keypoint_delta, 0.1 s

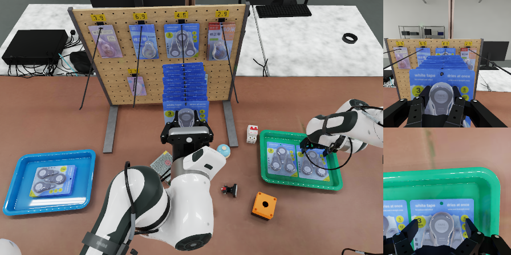R 546 989 508, 0 100 0, 99 0 -15, 89. L -15 566 411, -4 18 98, 100 0 4, 47. Camera 1010, 0 84 55, 100 0 0

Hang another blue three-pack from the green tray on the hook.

R500500500505500499496500500 L500500500460500498539500502
